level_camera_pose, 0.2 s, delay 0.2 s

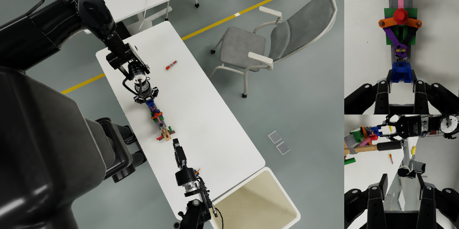R 15 600 19, -27 27 92, 1 -96 29, 46. L -131 758 260, 7 99 -15, -89 -1 -46, 36. Camera 846, 0 97 23, 100 0 0
R504650255473527592501404529046 L467690315507599485411499454036

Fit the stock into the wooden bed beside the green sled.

R504650255473527592501404528046 L468691315507599486411499455024
